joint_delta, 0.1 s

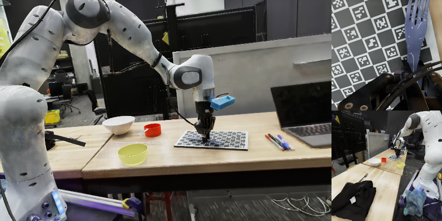R joints -17 34 -25 -106 19 134 -122, 488 -407 25, -2 1 -100, -94 34 2, 14. Camera -376 -596 375, 90 37 -23, 36 -93 -11

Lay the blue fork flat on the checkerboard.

R490515511508515524485486
